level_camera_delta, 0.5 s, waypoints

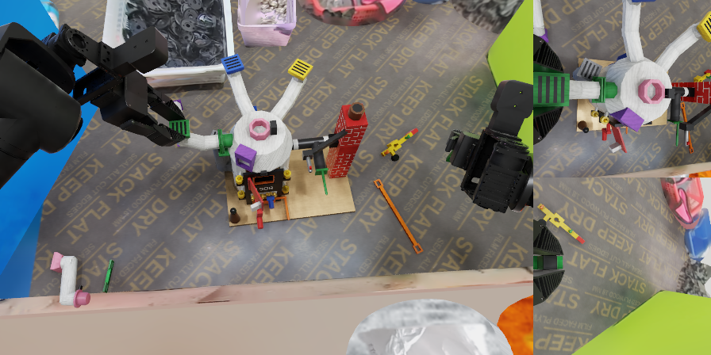R 381 667 394, 22 71 67, 95 -1 -30, 15. L -161 619 386, 50 86 6, 13 -1 -99, 36. Camera 873, 0 91 42, 100 0 0

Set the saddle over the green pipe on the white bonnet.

R321399461502482501485 L500500500500500500464
